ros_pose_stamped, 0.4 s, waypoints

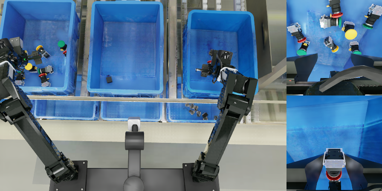R 488 -368 -185, 43 -5 -90, 13 99 1, 39. L 511 514 -104, 51 9 -86, -22 98 -3, 73. Camera -7 -29 851, 33 0 -94, 0 -100 0
right_pose: {position: {x: 0.4882, y: -0.3683, z: -0.1853}, orientation: {x: 0.067, y: 0.973, z: -0.008, w: 0.219}}
right_gripper: {position: 0.0385}
left_pose: {position: {x: 0.5108, y: 0.5136, z: -0.1042}, orientation: {x: -0.109, y: 0.957, z: 0.016, w: 0.268}}
left_gripper: {position: 0.0734}

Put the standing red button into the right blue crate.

right_pose: {position: {x: 0.4994, y: -0.3856, z: -0.2219}, orientation: {x: 0.060, y: 0.972, z: -0.016, w: 0.228}}
right_gripper: {position: 0.0000}
left_pose: {position: {x: 0.5204, y: 0.5528, z: -0.1215}, orientation: {x: -0.169, y: 0.955, z: 0.040, w: 0.240}}
left_gripper: {position: 0.0745}
